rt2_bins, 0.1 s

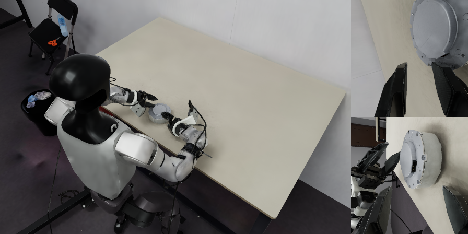R 308 -44 43, 40 86 -33, 5 -37 -93, 64. L 359 46 59, 63 -57 -53, -39 35 -85, 28. Camera -327 -442 877, 59 33 -74, 48 -88 -1

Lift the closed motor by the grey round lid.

0 128 128 128 128 128 128 56 128 128 128 128 128 128 170
